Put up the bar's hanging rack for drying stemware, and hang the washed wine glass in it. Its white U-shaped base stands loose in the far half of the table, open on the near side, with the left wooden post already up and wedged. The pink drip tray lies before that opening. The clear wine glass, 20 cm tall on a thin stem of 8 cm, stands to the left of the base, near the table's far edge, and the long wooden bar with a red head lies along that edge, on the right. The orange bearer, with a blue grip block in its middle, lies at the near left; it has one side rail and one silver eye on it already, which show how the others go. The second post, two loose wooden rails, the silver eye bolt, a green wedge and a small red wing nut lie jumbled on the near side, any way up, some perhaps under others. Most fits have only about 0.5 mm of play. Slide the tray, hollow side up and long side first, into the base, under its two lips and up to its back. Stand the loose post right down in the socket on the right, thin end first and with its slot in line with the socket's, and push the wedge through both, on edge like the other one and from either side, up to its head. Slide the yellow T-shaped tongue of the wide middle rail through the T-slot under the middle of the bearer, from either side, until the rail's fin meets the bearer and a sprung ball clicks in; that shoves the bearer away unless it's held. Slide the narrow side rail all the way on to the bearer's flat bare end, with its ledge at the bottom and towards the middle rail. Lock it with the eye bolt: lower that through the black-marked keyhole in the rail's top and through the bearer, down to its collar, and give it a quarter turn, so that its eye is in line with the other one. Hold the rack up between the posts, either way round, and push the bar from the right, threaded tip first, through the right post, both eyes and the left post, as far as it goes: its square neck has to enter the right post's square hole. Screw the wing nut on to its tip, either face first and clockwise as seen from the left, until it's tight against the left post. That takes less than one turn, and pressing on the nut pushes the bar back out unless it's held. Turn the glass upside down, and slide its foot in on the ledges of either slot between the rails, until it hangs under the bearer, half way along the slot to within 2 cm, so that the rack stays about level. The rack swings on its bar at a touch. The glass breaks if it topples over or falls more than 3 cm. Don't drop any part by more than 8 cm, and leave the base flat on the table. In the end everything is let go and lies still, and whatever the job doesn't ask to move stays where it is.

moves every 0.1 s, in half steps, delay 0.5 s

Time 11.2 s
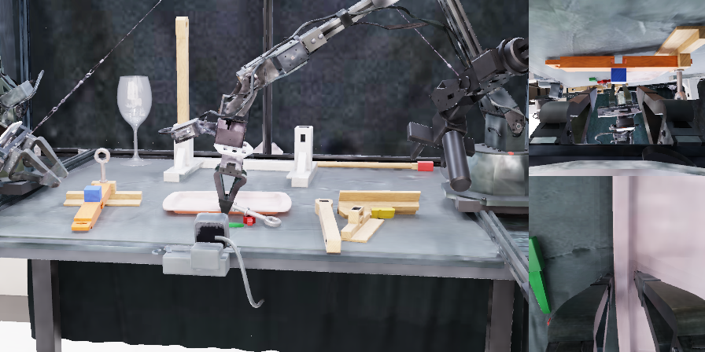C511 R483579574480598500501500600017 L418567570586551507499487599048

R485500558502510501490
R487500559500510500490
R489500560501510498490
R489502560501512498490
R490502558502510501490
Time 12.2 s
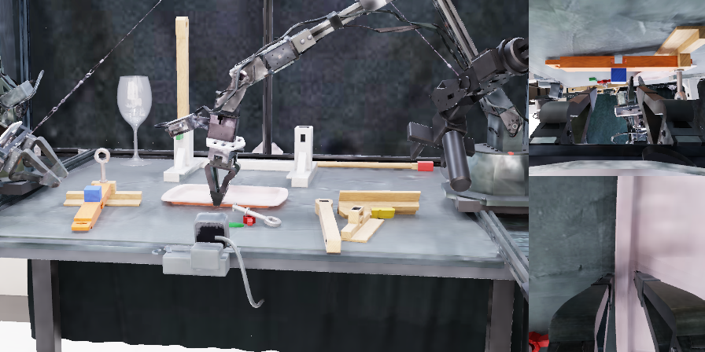C511 R479579590479598502514501599016 L418567570586551507499487599048

R505504542
R506504545
R506504538
R507504536
R507504536
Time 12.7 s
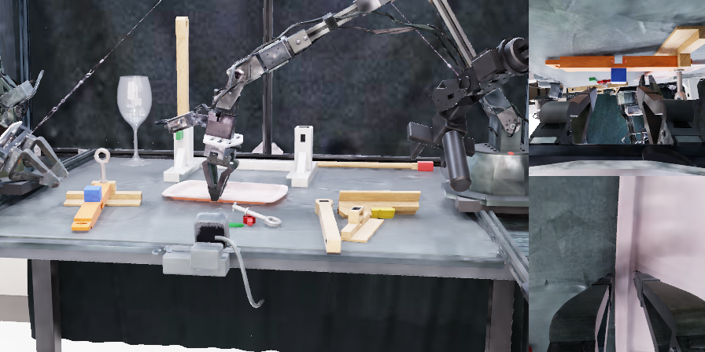C511 R478579598479598502518502598015 L418567570586551507499487599048

R507504536
R507504536
R508504534
R508504532
R507504526
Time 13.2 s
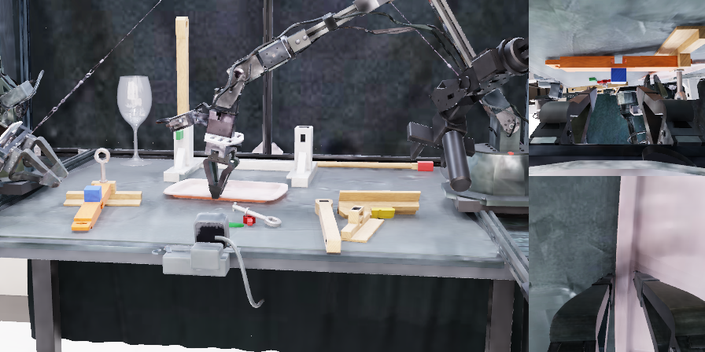C511 R478578602479598502518502598015 L418567570586551507499487599048

R507504519
R507504519
R507504519
R506504516
R506504516
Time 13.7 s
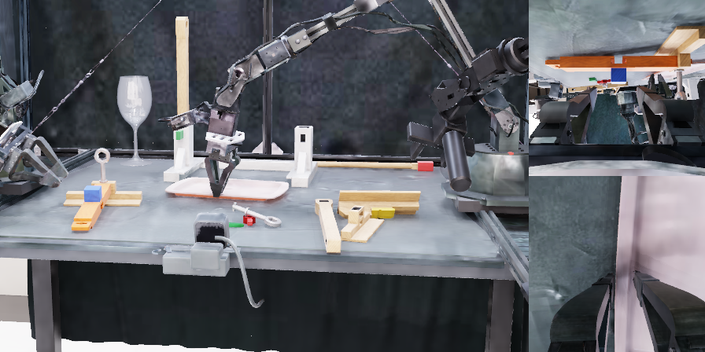C511 R478578605479598502518502598015 L418567570586551507499487599048

R506504516
R506504516
R510504536501500498514
R512502554501500498513
R514502569501502498511
R512498565
R510496557
R512496565
R515496589
R519498604
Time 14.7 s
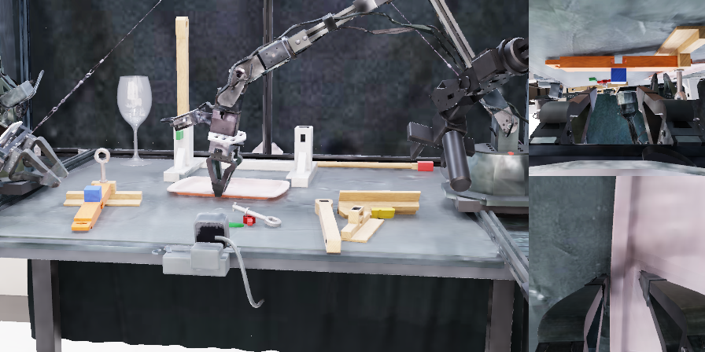C511 R480579613480598503518501598026 L418567570586551507499487599048

R520498610
R523498609
R524498605506508499500
R527496622507512500500
R529496630507512500500
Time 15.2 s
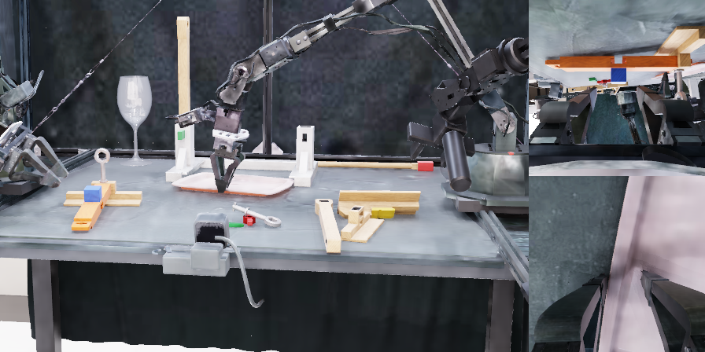C511 R480579621479598501516503599028 L418567570586551507499487599048

R529496630507512500500
R528496617507512500500
R529496608506512499500
R527496600506512499500
R526496594507512500500
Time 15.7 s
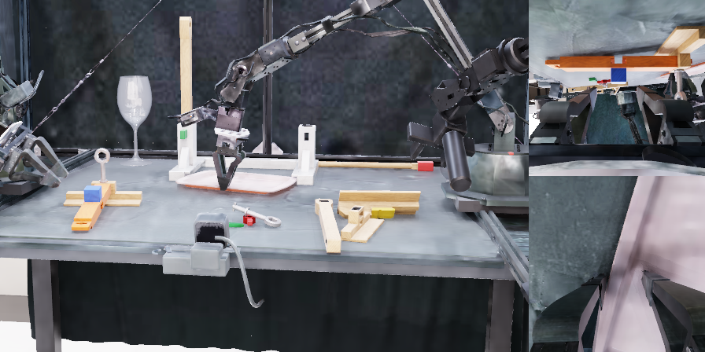C511 R480579626479598498512504599029 L418567570586551507499487599048

R527496590507512500500
R525496592507512500500
R528498595507512500500
R527496600507512500500
R529496597507512500500
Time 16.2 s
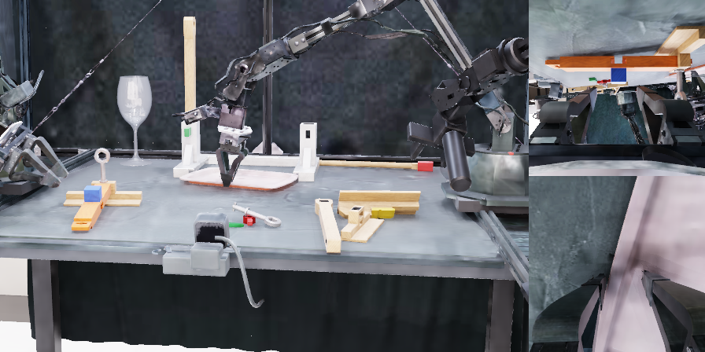C511 R481579633479598499513504599029 L418567570586551507499487599048

R530498592507512500500
R528496588507512500500
R528496584507512500500
R528496584507512500500
R528496581507510500500
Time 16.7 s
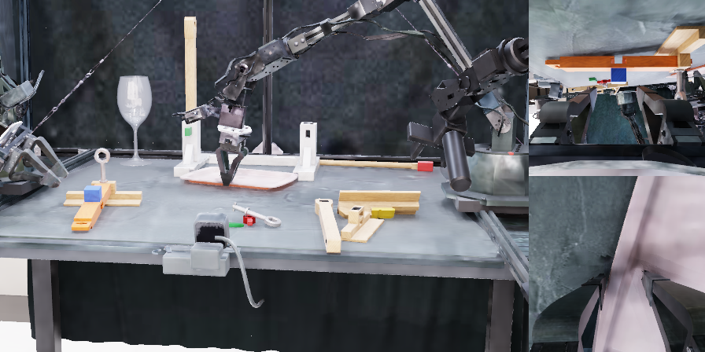C511 R481579635479598499513504599029 L418567570586551507499487599048

R528496581507510500500
R528496584507512500500
R528496581507512500500
R524496562507512500500
R520496542507512500500
R518496527507510500500
R514496507507506500500
R509494489506504499500
R506494473
R501494455
R496492442
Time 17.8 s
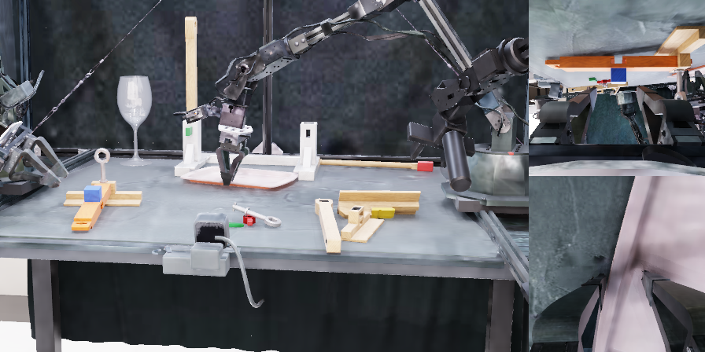C511 R481579636479598500516504599029 L418567570586551507499487599048

R488492427
R486492421500494500500
R492492458500494500500
R501494498
R506494538
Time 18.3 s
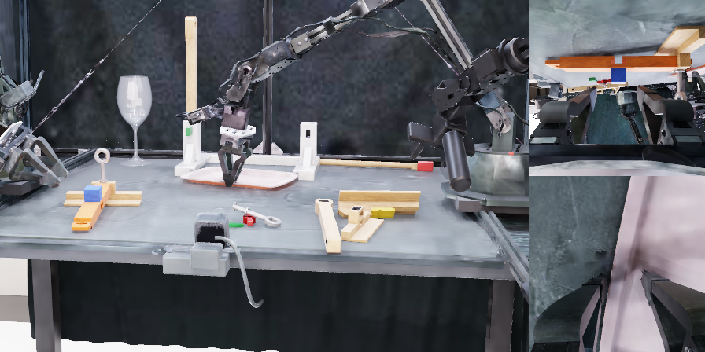C511 R483579633480598504520501598028 L418567570586551507499487599048

R510494560
R508494553
R506492552
R502492544
R502494547
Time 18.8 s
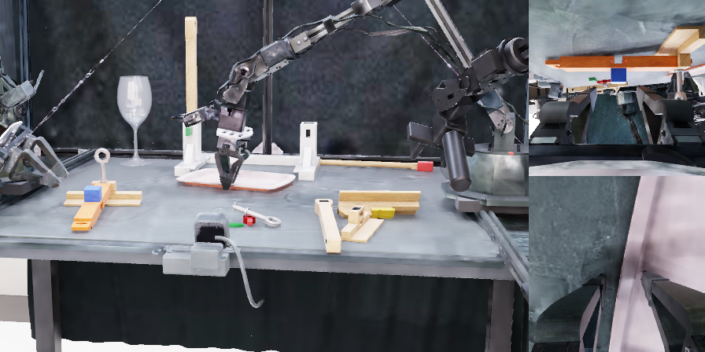C511 R482579628480598503517501598028 L418567570586551507499487599048

R501492539
R503492545
R503492553503504502500
R505492557505504503500
R508492560505506503500
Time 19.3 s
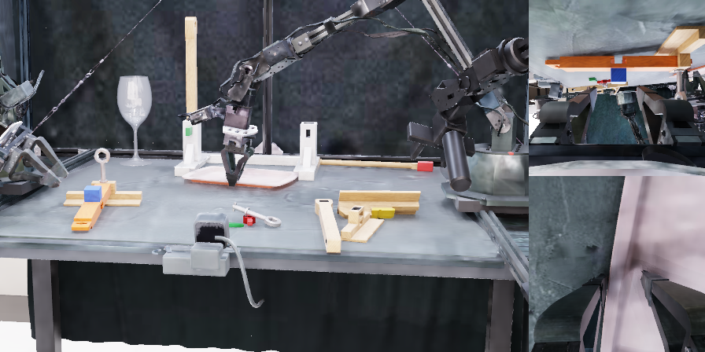C511 R484579637481598501517502599028 L418567570586551507499487599048

R509492566505508503500
R511492570505508503500
R513492574507508504500
R515492570507508504500
R515492568506510502500
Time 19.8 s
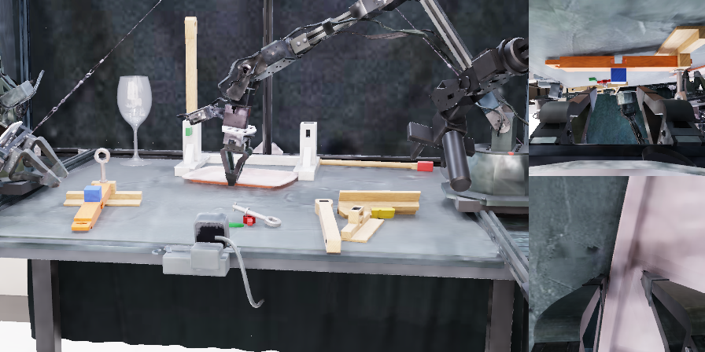C511 R484579637481598500515503599028 L418567570586551507499487599048

R515492568508510503500
R515492568508510503500
R515492568508510503500
R515492568508510503500
R515492568508510503500
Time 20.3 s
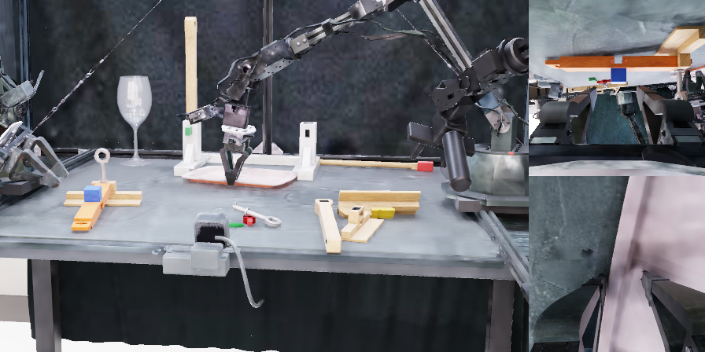C511 R483579638480598499514503599029 L418567570586551507499487599048

R515492568508510503500
R515492568508510503500
R513492557506508502500
R511494548506508502500
R510494543506508502500
R508492542506508502500
R511492548506508502500
R511492555508506503500
R511492555508506503500
R512492561508508503500
R515492568508508503500
R517492569506508502500
R516492566506508502500
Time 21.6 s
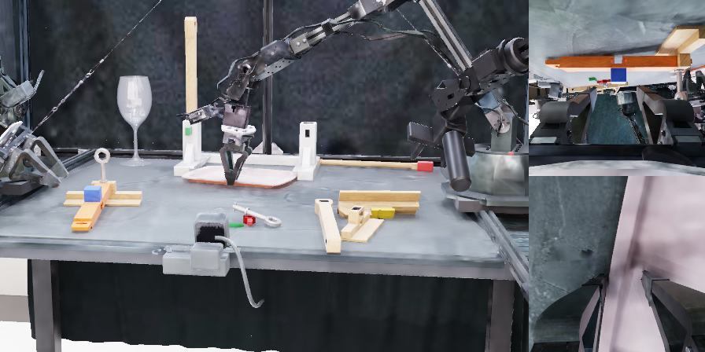C511 R483579638481598499515504599029 L418567570586551507499487599048

R515492568508508503500
R516492566508508503500
R516492566508508503500
R516492566508508503500
R516492566508508503500
R516492566508508503500
R516492566508508503500
R514492555506508502500
R512492547506508502500
R510492543505508503500
R511492541506506502500
R512494547506506502500
R514494555506508502500
R514492555506508502500
R515492560508508503500
R516492566508508503500
R515492568508508503500
R516492566506508502500
R516492566508508503500
R516492566506508502500
R516492566508508503500
R516492566508510503500
R516492566506510502500
R516492566506508502500
R516492566508510503500
R516492566508510503500
R509494547506514502500
R504494534506516502500
R501494524506516502500
R499496516506514502500
R496496509503510502500
R495496504503508502500
R494496501503506502500
R492496494503510502508
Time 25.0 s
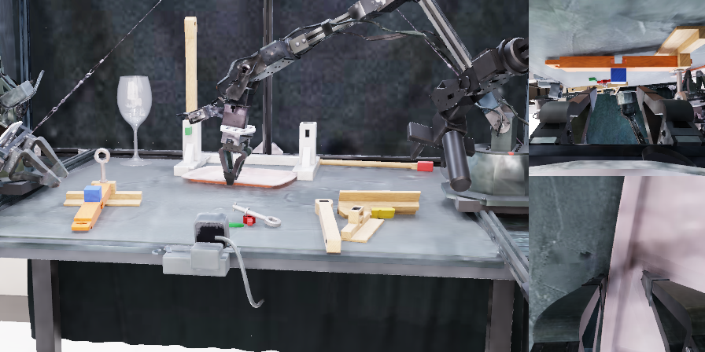C511 R483579638481598501520503598029 L418567570586551507499487599048

R491496492503514502508
R488494485503516502505
R487494479503512502500
R489494481503506502500
R493496486
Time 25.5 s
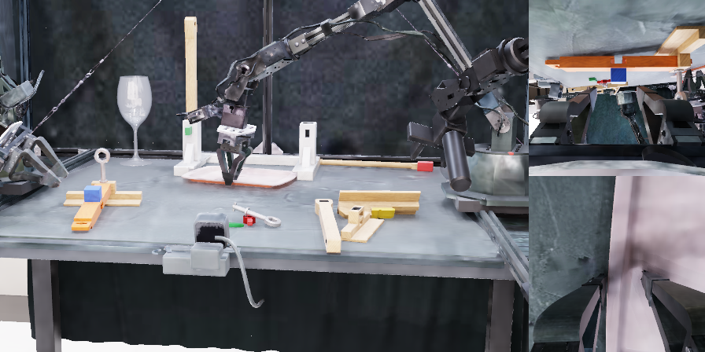C511 R483579639480598504527502596031 L418567570586551507499487599048

R493496486
R494496484
R494494484
R493494486
R494494484
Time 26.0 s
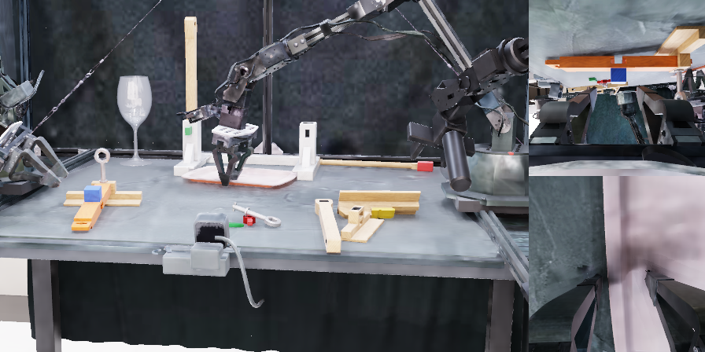C511 R482580639481598507537500593035 L418567570586551507499487599048

R494494484
R494490484
R494486484
R494486484500498500464
R494486484500498500464
R492488487499498502476
R496488492499500502483
R494488494499500502483
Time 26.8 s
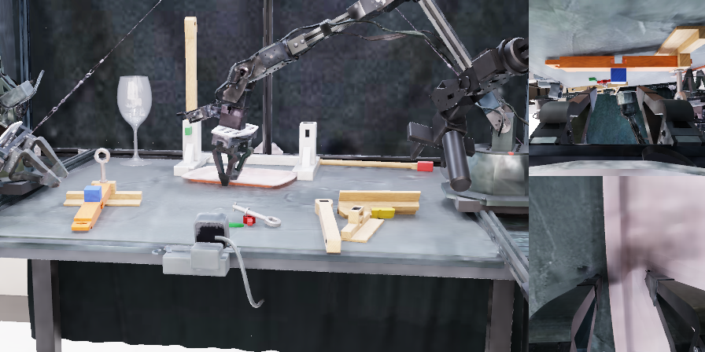C511 R482580639481598508537500593036 L418567570586551507499487599048

R494488494499500502483
R494490494
R494490494
R495492497
R496492499
R497494501
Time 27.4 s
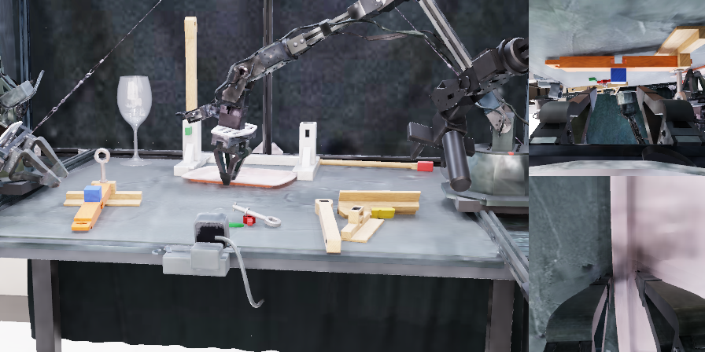C511 R482579638481598508536499593018 L418567570586551507499487599048

R497494501
R498496503
R498496503
R499496502
R499496502
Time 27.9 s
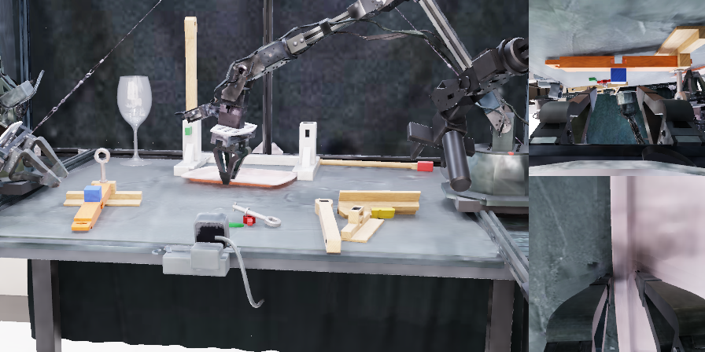C511 R482579637481598507536500593018 L418567570586551507499487599048

R499496502
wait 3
R504500493500492500490
R507500483500482500490
R507502486500484500490
R511506481500484500490
R512506479498484499490
R513508477499484497490
R512508479499484497490
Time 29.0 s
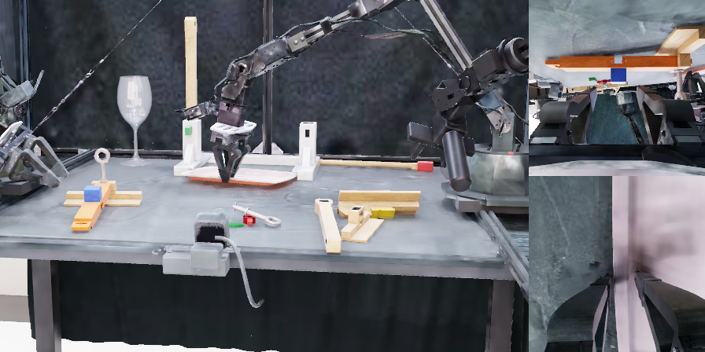C511 R482577636480598507532500595017 L418567570586551507499487599048

R514508478498484499490
R514510478497484498490
R512510482497488498490
R509510487498494496490
R508512488
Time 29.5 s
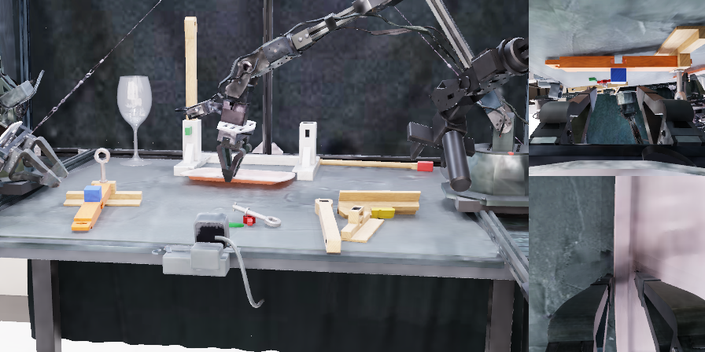C511 R483577633479598505522499598017 L418567570586551507499487599048

R507512490
R507512490
R507512493
R507512493
R509512494
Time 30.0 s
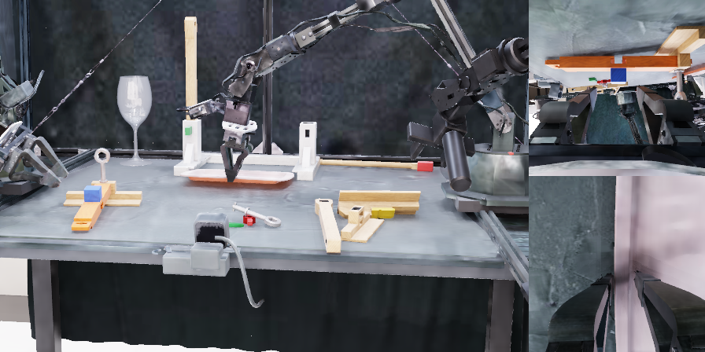C511 R483576631478597504515500599016 L418567570586551507499487599048

R506510494
R503508495
R503508495
R503508495
R504508505498500499514
R503508517498502499512
R504508527498502499509
R502506540
R500502558503504502500
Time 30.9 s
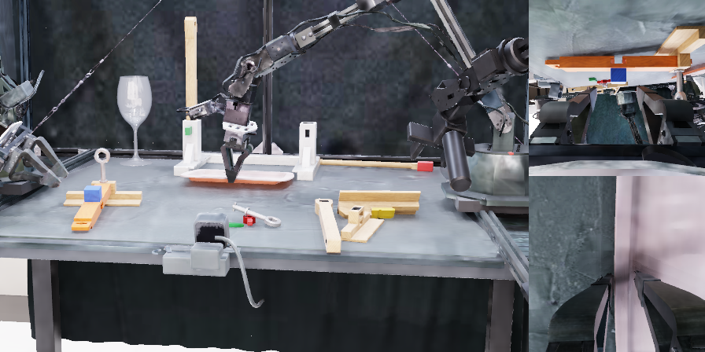C511 R484577631478598503514500599016 L418567570586551507499487599048

R501500570503506502500
R504500580503506502500
R507498587
R509498588
R508498589
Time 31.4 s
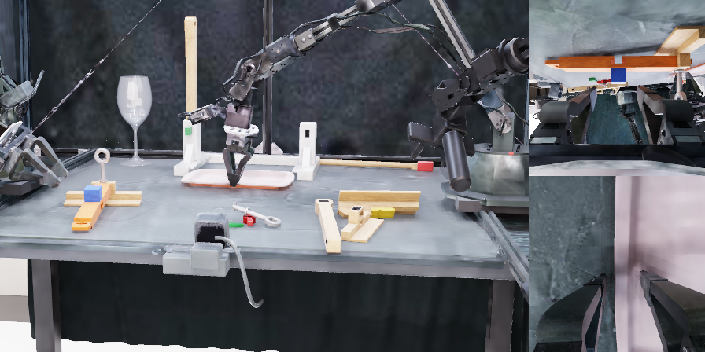C511 R485579632480598501513502599027 L418567570586551507499487599048

R508498589
R509496588
R506496567
R507496562
R505496561
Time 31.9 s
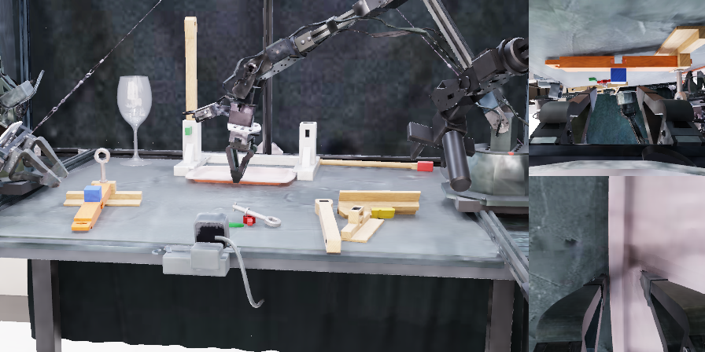C511 R486579644480598501514501599027 L418567570586551507499487599048

R505496561
R508496560
R507496555
R505494549
R505494542
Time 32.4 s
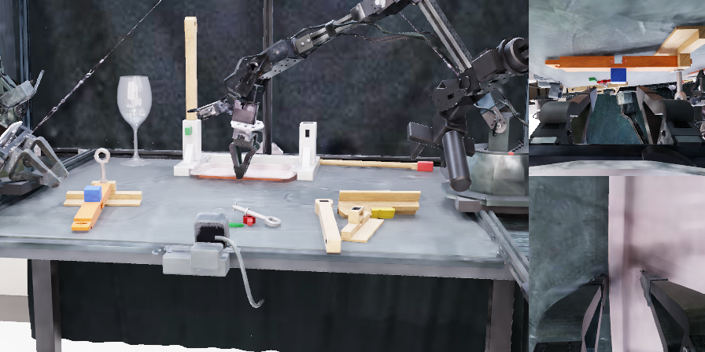C511 R487579653480598501514502599027 L418567570586551507499487599048

R505494542503504502500
R505496542503504502500
R506494545503504502500
R507496543503504502500
R506494538503504502500
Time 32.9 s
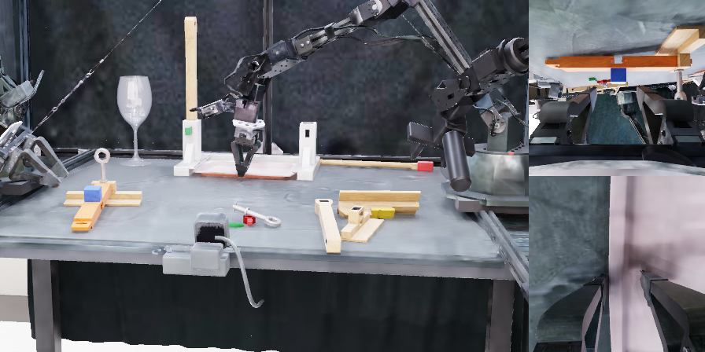C511 R488579659480598501514502599027 L418567570586551507499487599048

R503496531503504502500
R503496531504504501500
R503494528505504503500
R504494529505504503500
R503496524
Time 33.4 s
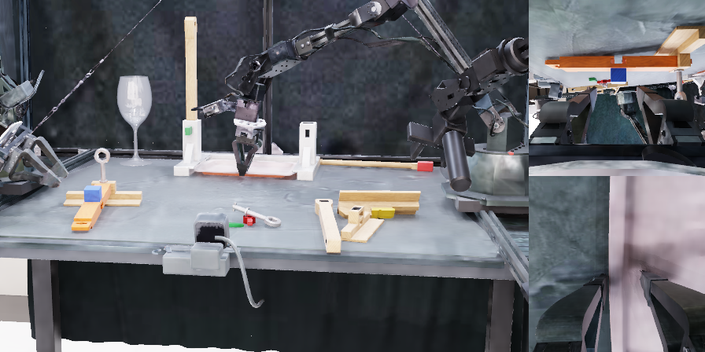C511 R489579661480598501515502599027 L418567570586551507499487599048

R503498517
R503498514
R503496514
R503496514
R503496514
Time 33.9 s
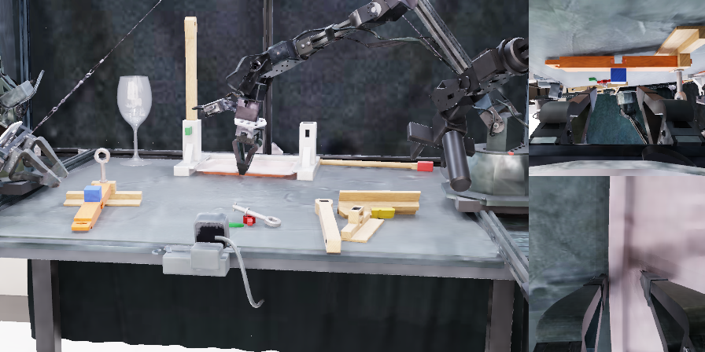C511 R488579663479598502516501599027 L418567570586551507499487599048

R502498511
R503480502 L507486514500492500500
R503460495500500500500 L514472533501486498500
R531430501500500500506 L528446559499472497500
R555400508502500501506 L535430581498464499500
R582394511501500503510 L542420595497458498500
R595404506499498502507 L543418598497456498500
R598414501497496501510 L541416600497454498500
R597416500496496499507 L540416599495454497500
R585432495497496498511 L536424579495460497500
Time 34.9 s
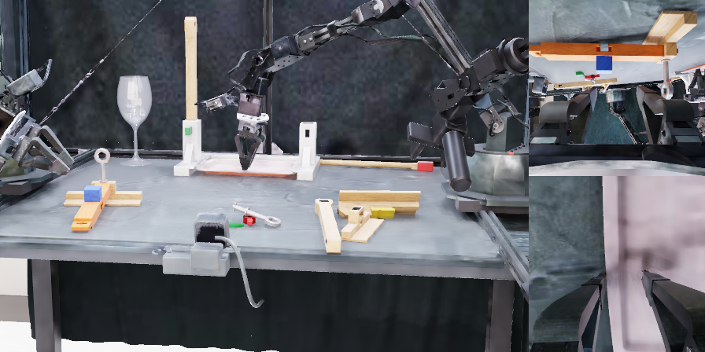C511 R493571666479598503517500599032 L422559578585550518486487598048

R570446492497496498507 L532434564495468497500
R559456487496494499500 L529440553495472497500
R536470483496494499500 L524456533496482495500
R519492482496496499500 L528466538496480495500
R507512476496496499500 L533472548498480496500
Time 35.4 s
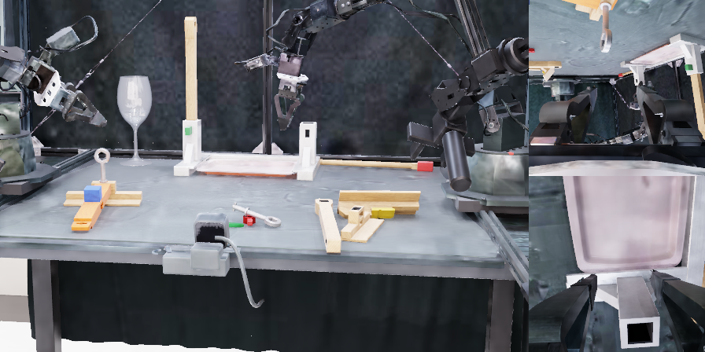C511 R515552674479598505518499598047 L431542601575549545455488588048

R504520476496494499500 L540472563496474495500
R500514478496494502500 L530480542498482496500
R496508478496496502500 L532498538496482495495
R492504476 L534516542498482496495
R493500474496496499500 L539528557498476496500
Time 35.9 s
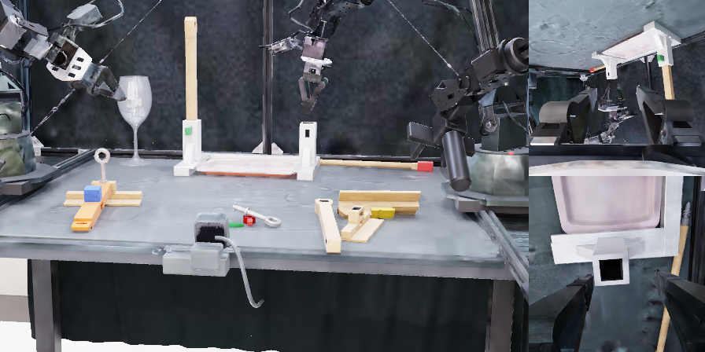C511 R524548676479598505518499598050 L435534614565549557439490579048

R491500474496496499500 L530520542499484497500
R492500473496496499500 L527528539499482497500
R491500477 L529540543499480497500
R492498483 L531550554498476499500
R493500488 L524536540500484500500
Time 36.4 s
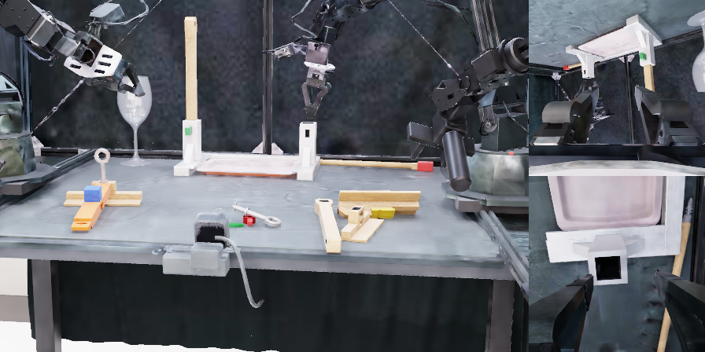C511 R525550676479598505517499598050 L441536627555549567426492567043

R496502495 L525536538498484499500
L532540543499480497500
L537546553498474496500
L530530537498482496500
L530530537498482496500
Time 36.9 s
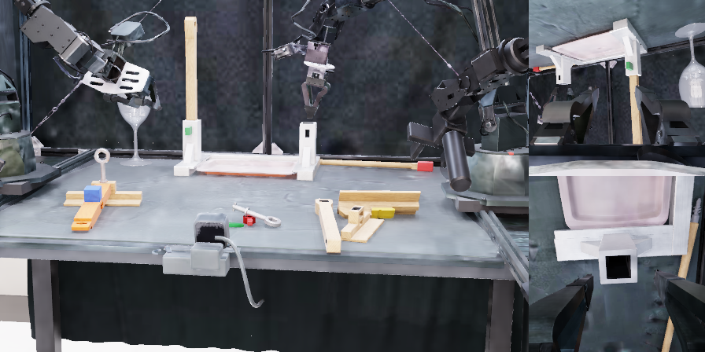C511 R525549674479598503516501599050 L445544638544550575416493553043

L536536543499480494500
L538546554498476496500
L531532540498482496500
L529530539498484496500
L529530539499484494500
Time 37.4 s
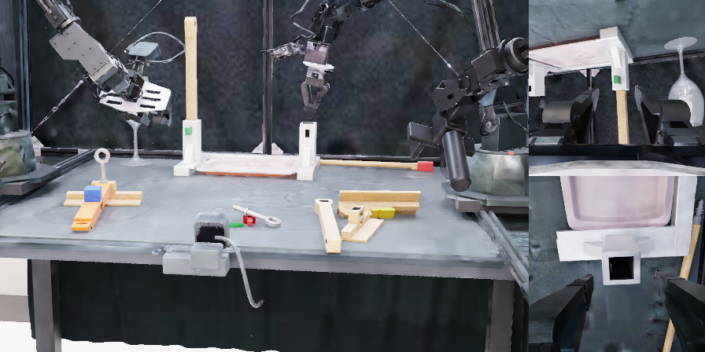C511 R525549673479598503516501599050 L449553647531550581408494540043

L530530542499482494500
L526524537499484494500
L524518526499490494500
L522512522501494496500
L519508518
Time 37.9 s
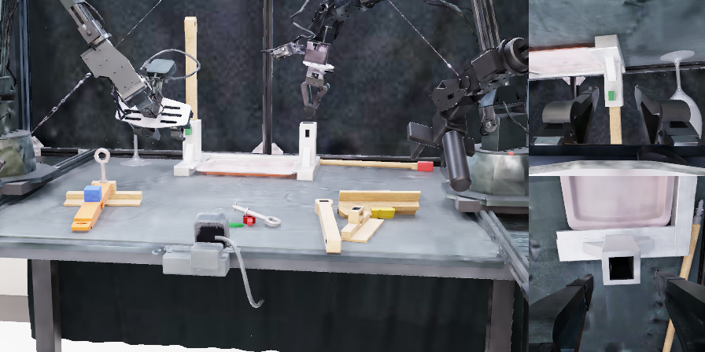C511 R525549673479598503516501599050 L453563658519551584403495525043

L518506517
L517504514
L517504514
L517502514498498496500
L517502514
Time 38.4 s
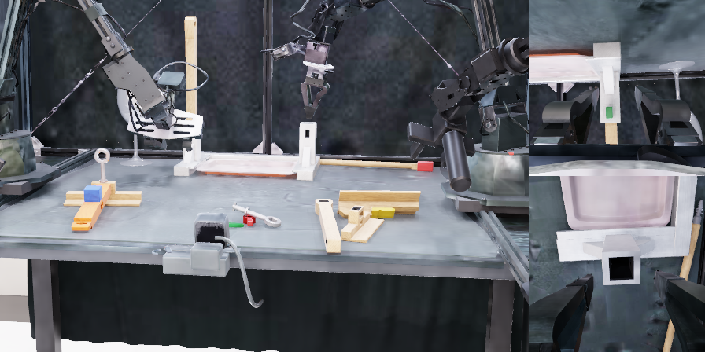C511 R525549673479598503516501599050 L455568664512551585402495516043

L515500510
L514498504
L513494502
L514494500
L512492501
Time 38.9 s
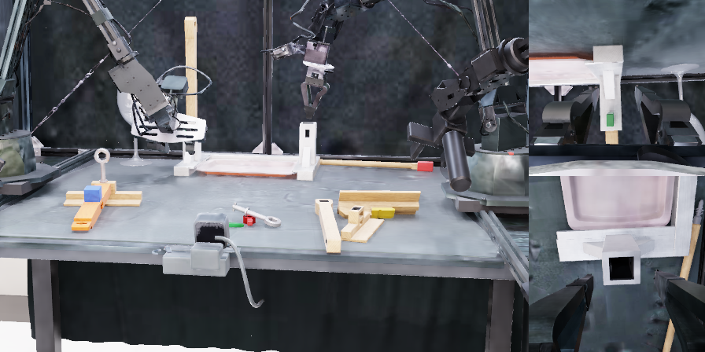C511 R525549673479598503516501599050 L456570667511551585401495515043

L512494501
L509494501
L507496500
L503496499
hold
hold
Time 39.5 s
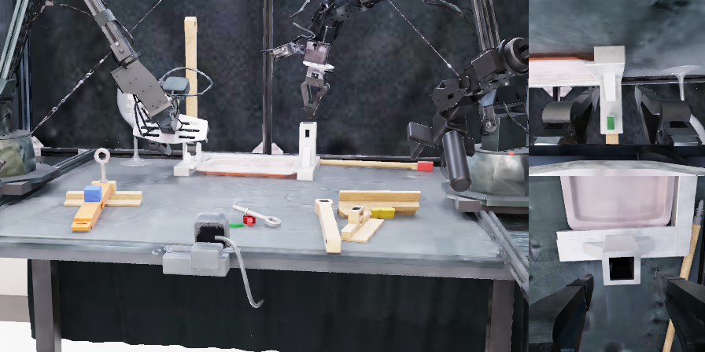C511 R525549673479598503516501599050 L457570668511551585401496515043

hold
R497518501 L505504511
R497534501 L506510521
R499532502 L503512521
R499536502 L502516518
R497536501 L503516517
R497538501 L502514516
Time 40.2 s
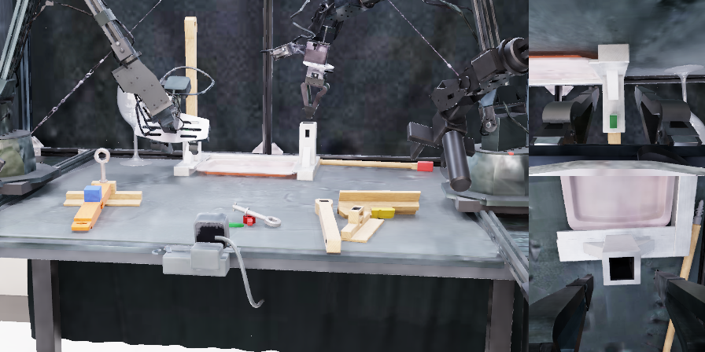C511 R524550673478598503516500599050 L458570668512551585401497516043

R498534499500500500500 L500512514
R500524500 L501512513
R500514500 L503514514
R501510498 L502514516
R501510498 L502514516500500500500
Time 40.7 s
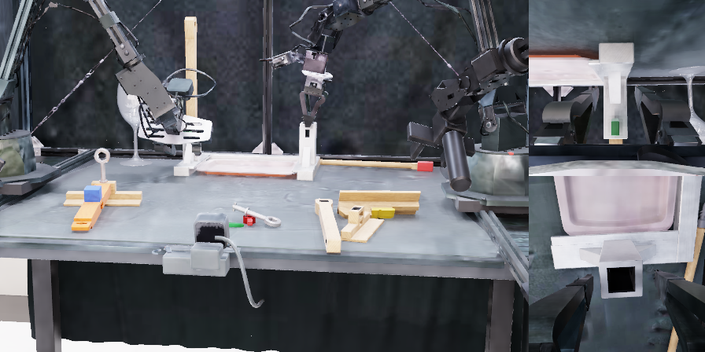C511 R524555674478598504516500599050 L459572673512551585401497516043

R501510498 L499512512
R501508498 L498510506
R500508500 L499508502
R500506500 L500504500
L499506502
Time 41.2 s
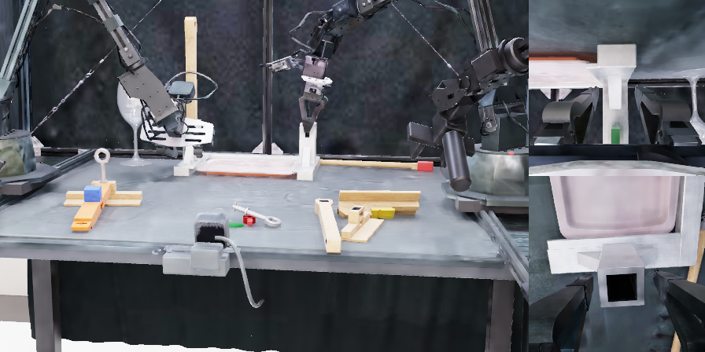C511 R524557674478597505517499599050 L460573676512551585401497516043

L497504501
L497504501
hold
hold
hold
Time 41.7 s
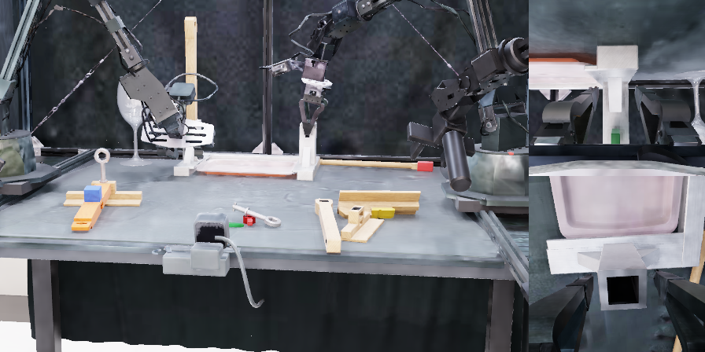C511 R524558674478598504517500599050 L460574676513551585401498516043

hold
R500498500500500500460 L500502500500500500460
R500498500500500500460 L500500500500500500460
R500498500500500500462 L500500500500500500470
R502498504501500498465 L494500501502498501484
R501498503501500498465 L496500502502498501484
R501498503500500500465 L494500501502500501484
L496500499
